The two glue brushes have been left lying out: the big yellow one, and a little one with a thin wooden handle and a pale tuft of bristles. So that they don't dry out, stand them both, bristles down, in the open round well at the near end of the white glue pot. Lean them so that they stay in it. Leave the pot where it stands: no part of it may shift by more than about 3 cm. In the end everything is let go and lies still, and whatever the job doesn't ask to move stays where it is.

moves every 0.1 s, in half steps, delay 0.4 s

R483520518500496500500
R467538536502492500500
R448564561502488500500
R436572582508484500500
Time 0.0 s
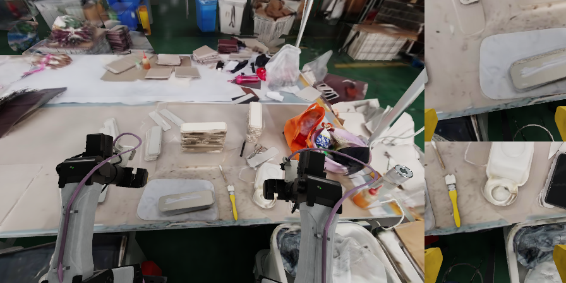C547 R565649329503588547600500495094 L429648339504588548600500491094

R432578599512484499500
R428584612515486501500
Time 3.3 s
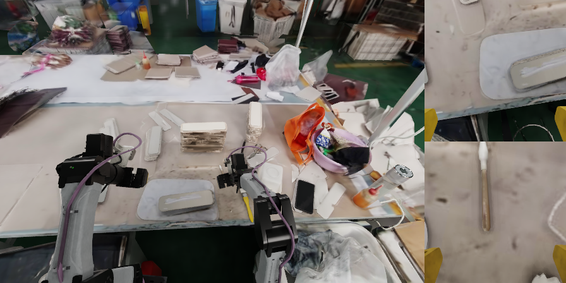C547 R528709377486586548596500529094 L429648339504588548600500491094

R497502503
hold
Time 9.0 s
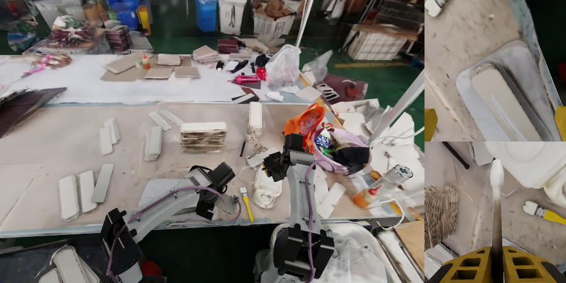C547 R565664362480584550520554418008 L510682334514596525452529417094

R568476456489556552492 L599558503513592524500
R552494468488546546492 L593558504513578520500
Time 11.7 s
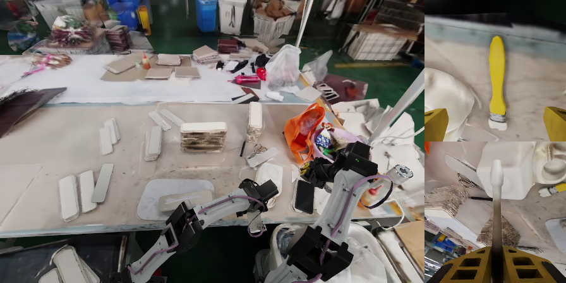C547 R591653351477579557447539425008 L549707338515596525403519484055

R498496492 L488534501498500509500
R498496492 L491528504
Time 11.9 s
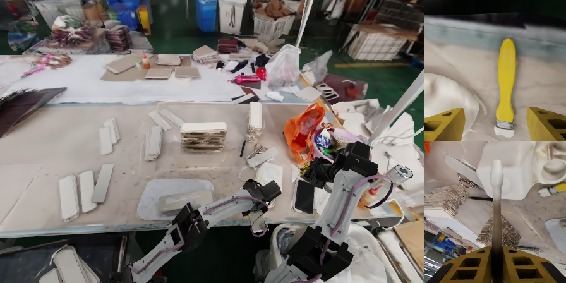C547 R591653351476579557447539425008 L552712338512596524403516485042

R498496492 L492524502
R498496492 L490524500497500505500
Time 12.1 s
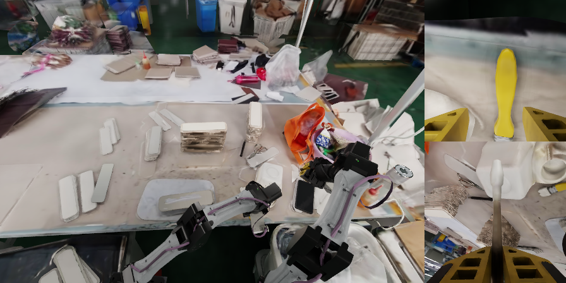C547 R591653351476579557447539425008 L551716338508597523402512485042

R498496492 L489522498497500507500
R498496492 L487522499497500507500
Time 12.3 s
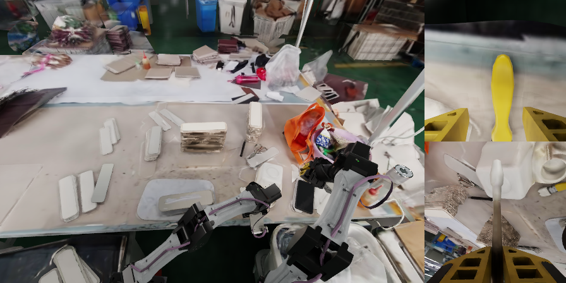C547 R591653351476579557447538425008 L551717339509597523402513485042

R499496494 L487522497495502507500
R499496494 L487520497495500507500
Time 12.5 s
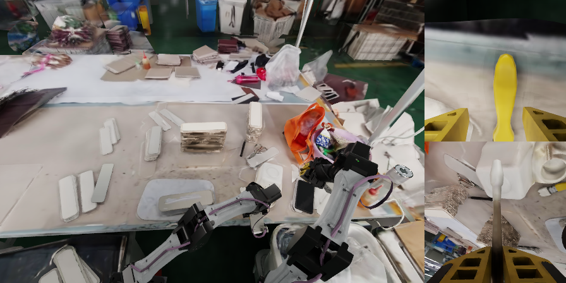C547 R591653351476579557447538425008 L552717339509597524402513485042

R497496497 L487520497497500507500
R497496497 L489518496497500505500
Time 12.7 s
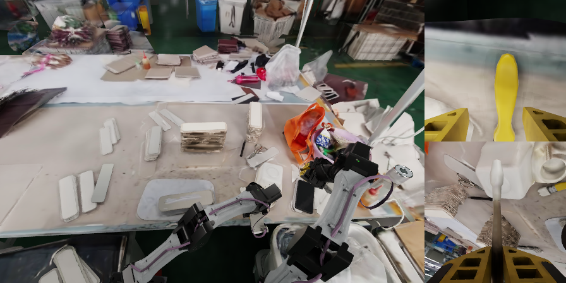C547 R591653350476579557446538425008 L552717339509597524402513485042

R497496497 L487518497497500505500
R497496497 L487516497497500505500
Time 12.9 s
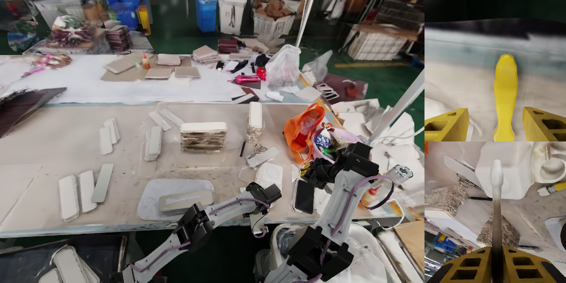C547 R591653350476579557446538425008 L552717339509597524402513485042

R497496497 L489512496497500505500
R497496497 L491508498
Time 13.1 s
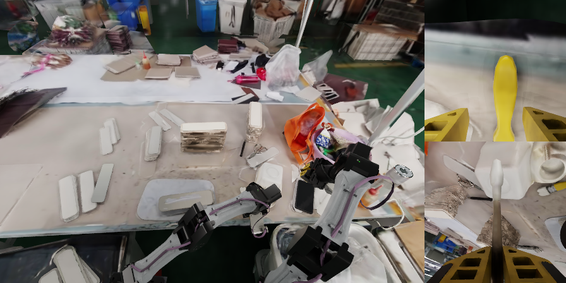C547 R591653350476579557446538425008 L552718339509597524402512485042

R497496497 L491508498
R497496497 L491508498
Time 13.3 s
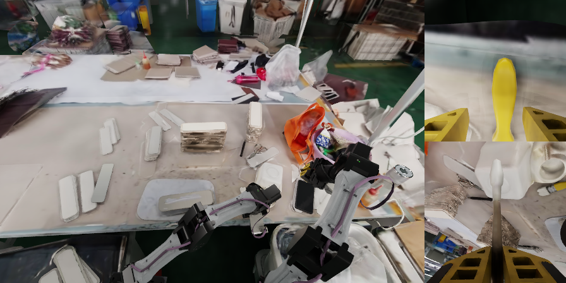C547 R591653350476579557446538425008 L551719339508597523402512485042

R498496498 L491508498
L491508498
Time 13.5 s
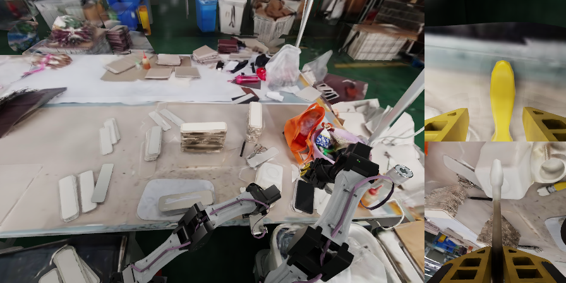C547 R591653350476579557446538425008 L551719339508597523402512485042

L491508498
L491508498
L491506498
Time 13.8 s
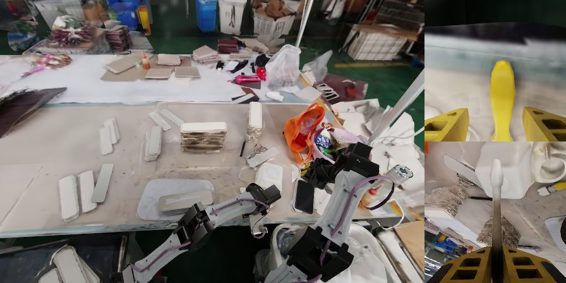C547 R591653350476579557446538425008 L551719339508597523402512485042

L493506497
L493506495
L493506497
L493506497
L493506497
L493506497
L493506497
L493506497
L494516499
L496524501
L496524501
L496522501
L496516501498500502460
L496514501498500502460
L496514501498500502479
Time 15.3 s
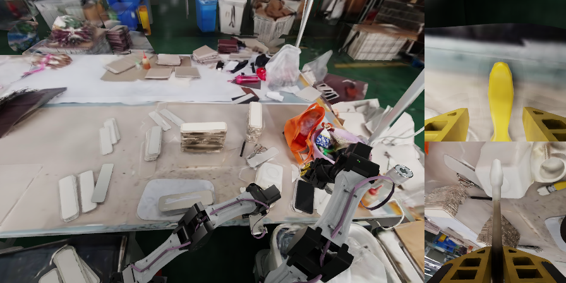C547 R591652350476579557446538425008 L551720339508597523402511485042

L496514501498500502484
L496514499498500502484
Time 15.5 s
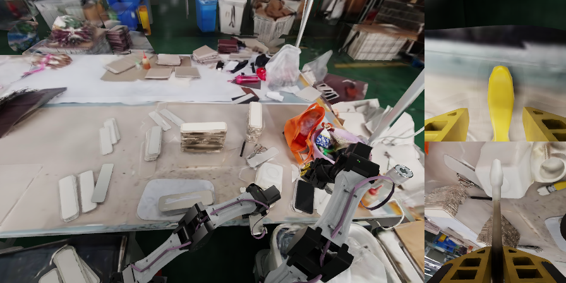C547 R591652350476579557446538425008 L551720339507597523402511485021

L496514501498500502484
L491496498500494498490
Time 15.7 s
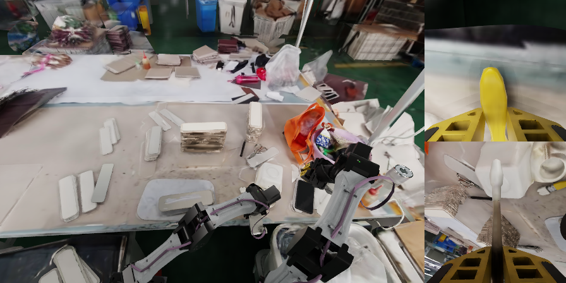C547 R591652350476579557446538425008 L551720339507597523402511485016

L486476493499490496490
L482458492501472485490
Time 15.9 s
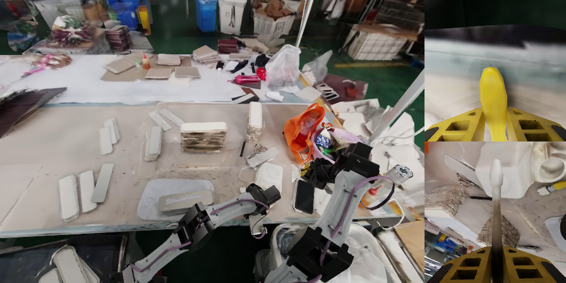C547 R591652350476579557446538425008 L551720339507597523402511485016

L479440490503456475490
L482414492502440463490
L496388499507428449490
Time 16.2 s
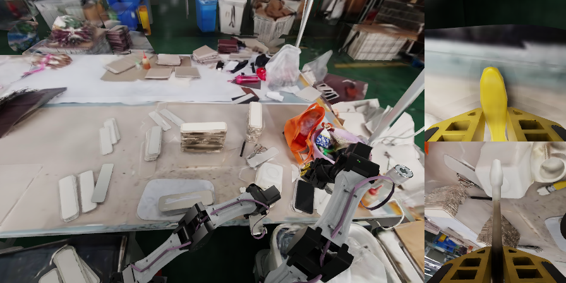C547 R591652350476579557446538425008 L551720339508597524402512485016

L515366511509422437490
L522358518509418430490
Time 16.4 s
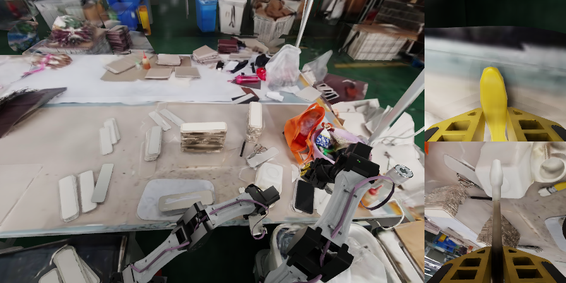C547 R591652350476579557446538425008 L548720337507597524403513478016

L527360521506416427490
L525368521502416426490
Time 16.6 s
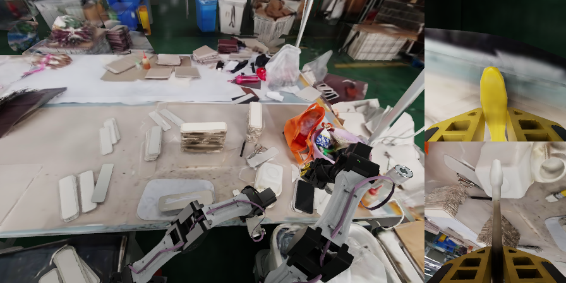C547 R591652350476579557446538425008 L545717336508597524408517464016

L526374523498418425490
L526372527495420423490
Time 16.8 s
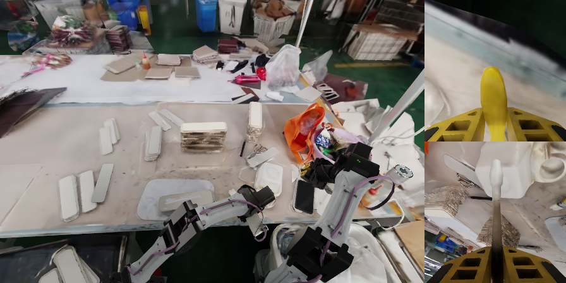C547 R591652350476579557446538425008 L545709336516594528420529448016

L530370532495420421490
L532366536492422418490
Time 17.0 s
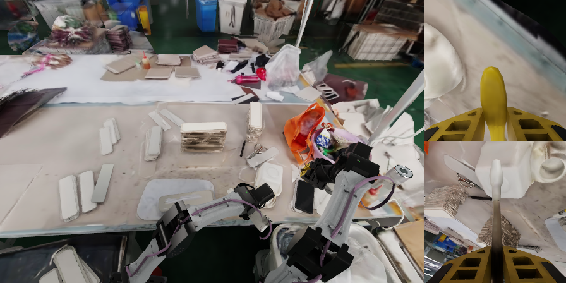C547 R591652350476579557446538425008 L546702337524591533436540435016

L533366540490424416490
L536366543487426415490
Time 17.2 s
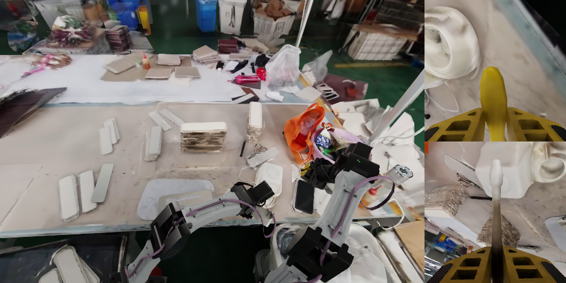C547 R591652350476579557446538425008 L547697338530588536455547424016

L539364549487428411490
L545356554486428407490
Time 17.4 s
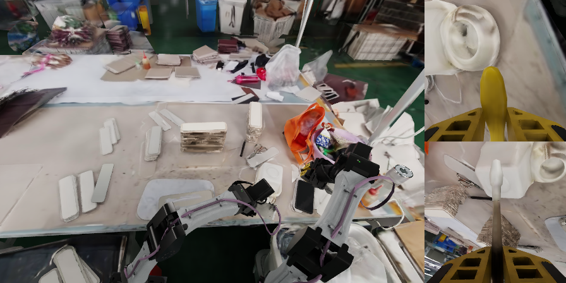C547 R591652350476579557446538425008 L550691339536584540477550417016

L552350560487432403490
L557352565486434401490
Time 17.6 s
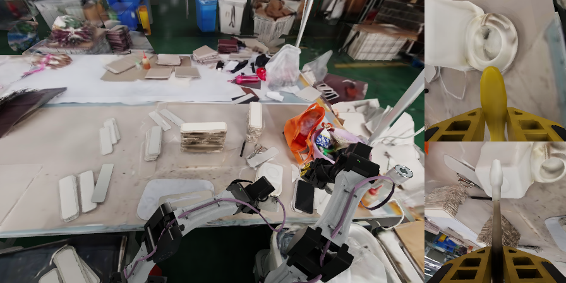C547 R591652350476579557446538425008 L552687341540581543499548412016

L560372569482438401490
L563398572479442402490
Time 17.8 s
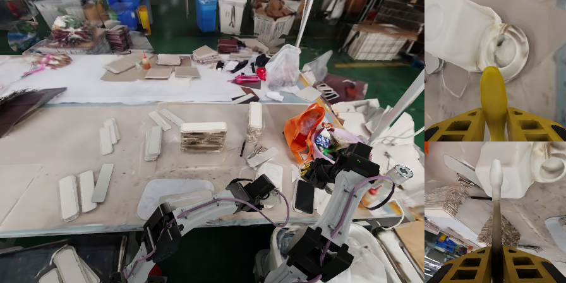C547 R591652350476579557446538425008 L554684343545576546520542412016

L563436570479450413490
L559458565481458422490
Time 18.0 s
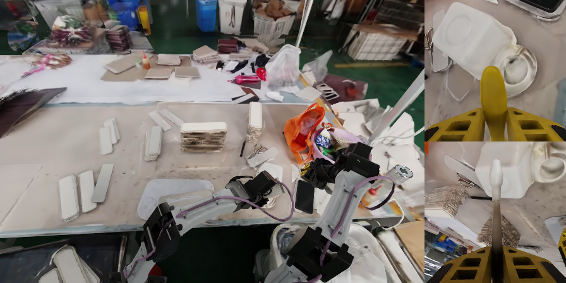C547 R591652350476579557446538425008 L558676347551569551541533415016

L554470560489470441490
L551468556498480455490
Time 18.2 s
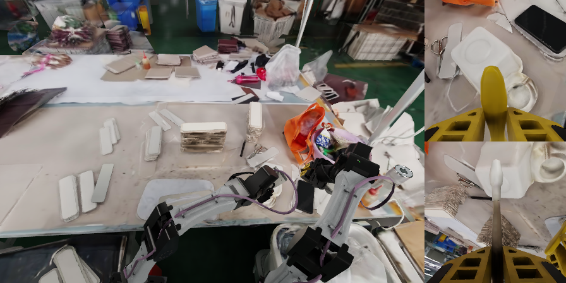C547 R591652350476579557446538425008 L562669351557560555558518421016

L535454546505486466490
L519444533507490474490
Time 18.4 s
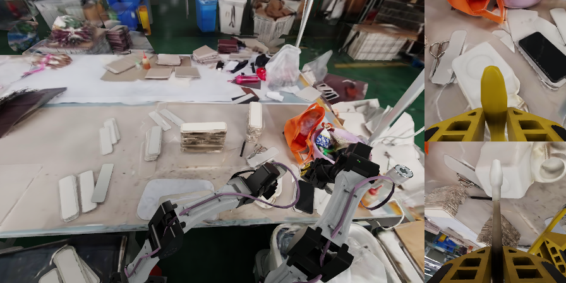C547 R591652350476579557446538425008 L566671355559556558568504427016

L509438523507492478490
L506436519510494479490
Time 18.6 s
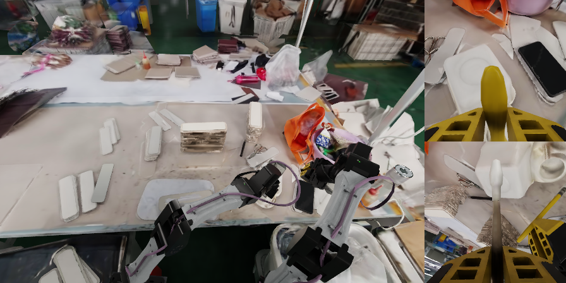C547 R591652350476579557446538425008 L570675357560554558571496430016

L504444518508494482490
L504450518508494482490
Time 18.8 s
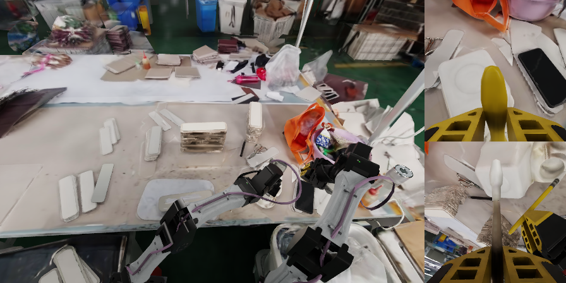C547 R591652350476579557446538425008 L572676359561553559572494431016

L504452518509494484490
L504452518509494484490
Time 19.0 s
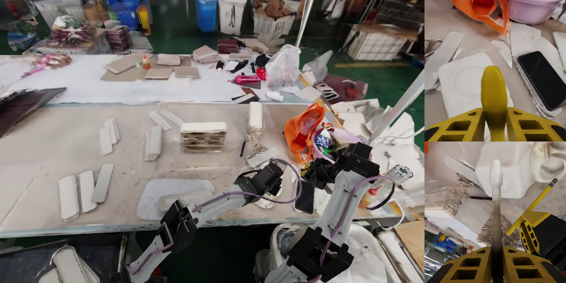C547 R591652350476579557446538425008 L572674359562552559572493431016

L502452518507494484490
L504452518507494484490
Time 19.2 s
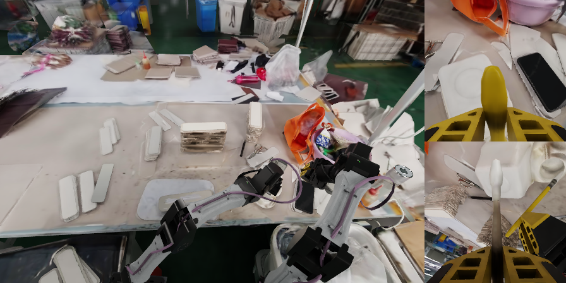C547 R591652350476579557446538425008 L572674359562551560572492431016

L504452518507494484490
L504452518507494484490
L502454518507494484490
L501456516507494484490
L501458516507494486490
L503460514507496486490
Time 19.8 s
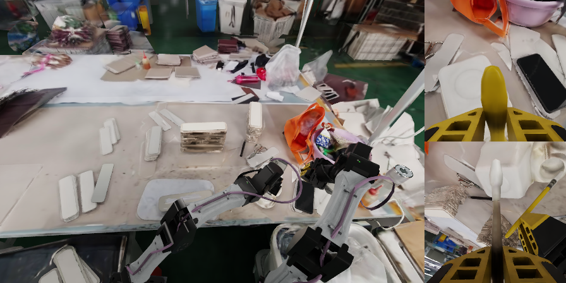C547 R591652350476579557446538425008 L573673360562551560572492432016

L503462512508496488490
L503462512508496488490
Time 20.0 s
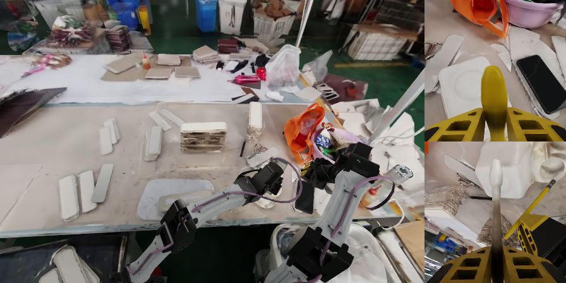C547 R591652350476579557446538425008 L573673360562551560573492432016

L503464512508496488490
L503464512506496489490
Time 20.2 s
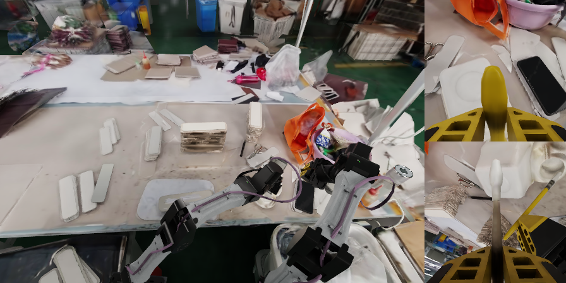C547 R591652350476579557446538425008 L573672360562550560573491432016

L503464512506496489490
L503464512506496489490
L503464512506496489490
L503464512506496489490
L502468510506496490490
L500476508505498493490
L499486504
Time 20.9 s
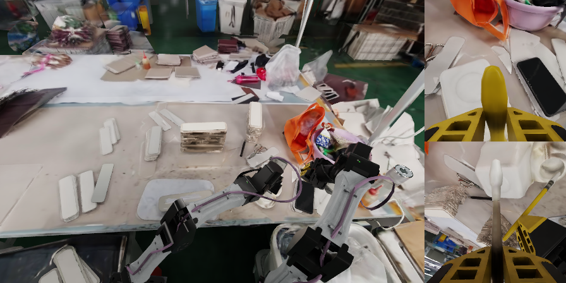C547 R591652350476579557446538425008 L573672360562550561573491432016

L498490502
L500492500
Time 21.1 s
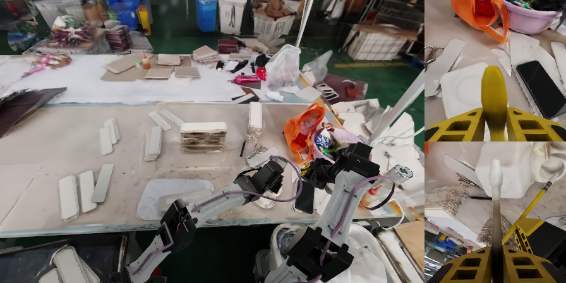C547 R591652350476579557446538425008 L573670361563547562573490433016

L500492500
L500492498
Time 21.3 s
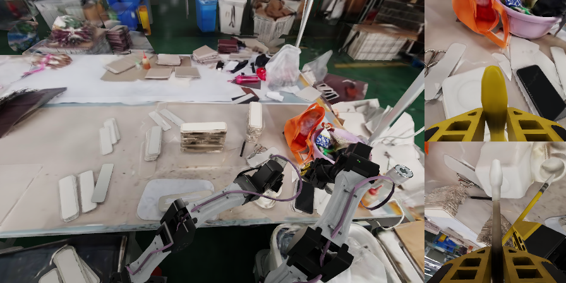C547 R591652350476579557446538425008 L573669362563546562574490433016

L500492500
L500492498
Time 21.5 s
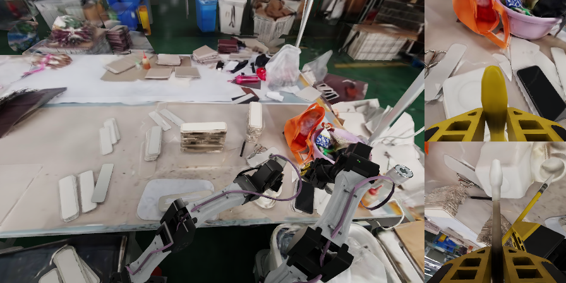C547 R591652350476579557446538425008 L573669362563546562574490433016

L500492498
L500492498
L500492498
L500492500
L500494498
L498504502
L495514505
L494530510498500500490
L492548512493500504490
L496552511487502505490
L502562510483502506490
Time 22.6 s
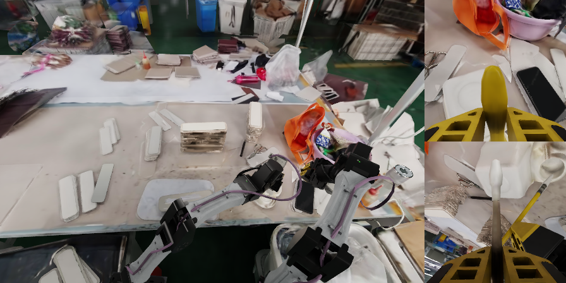C547 R591652350476579557446538425008 L573668362564545563574489433016

L508576508479504509490
L509580504478506511490
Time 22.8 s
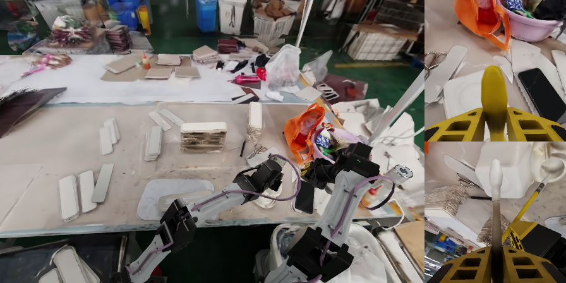C547 R591652350476579557446538425008 L572670364563545563574489434016

L506576499476506511490
L503568495477506509490
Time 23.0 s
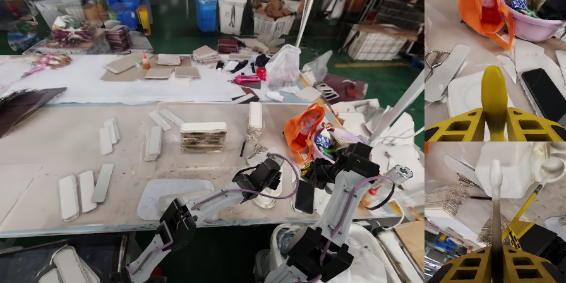C547 R591652350476579557446538425008 L572672366562546564575488435016

L501564494478504511490
L498566492480504511490
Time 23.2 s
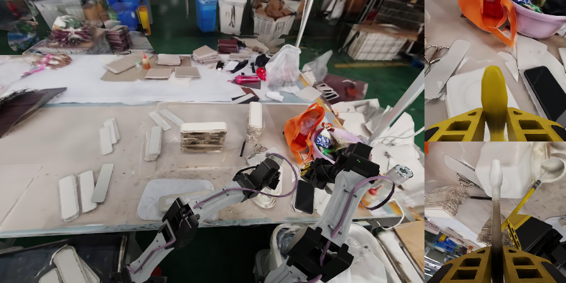C547 R591652350476579557446538425008 L572676367562549562575487436016

L498558492482504512490
L496548491486504509490
